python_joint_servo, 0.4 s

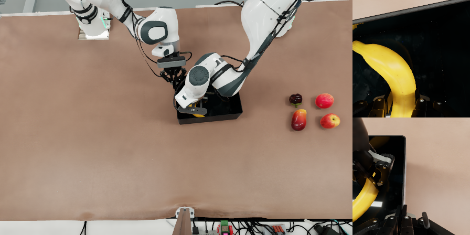R joints 17 33 40 -118 -91 137 116, 416 -21 91, 60 9 -80, 15 -99 0, 6. L joints -28 42 -16 -95 5 132 -41, 478 69 43, -13 -5 -99, -6 -100 6, 37. Camera 889 57 1028, -31 -6 -95, -5 100 -5
right.servo_j([0.301, 0.574, 0.700, -2.063, -1.586, 2.398, 2.029])
right.gripper.move(0.006)
left.servo_j([-0.497, 0.732, -0.273, -1.663, 0.095, 2.307, -0.710])
left.gripper.move(0.037)

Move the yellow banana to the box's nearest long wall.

right.gripper.move(0.000)
left.servo_j([-0.530, 0.660, -0.192, -1.751, 0.039, 2.330, -1.038])
left.gripper.move(0.000)
